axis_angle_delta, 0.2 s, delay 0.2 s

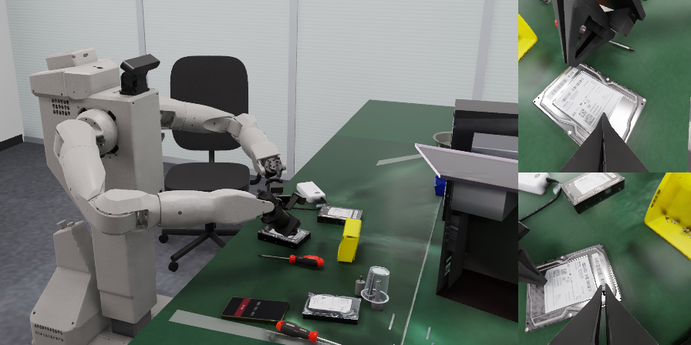R 690 -38 52, 23 68 -70, 88 -44 -14, 4. L 608 26 43, 32 -68 -66, -90 -43 0, 0. Base. Camera 1230 -1667 884, -35 87 -34, 93 38 0

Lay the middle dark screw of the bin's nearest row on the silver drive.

right position: 0.1 0.1 -0.2; rotation: 0.95 0.13 0.27 0.4; gripper: 0.2
base: 0.0 0.0 0.0
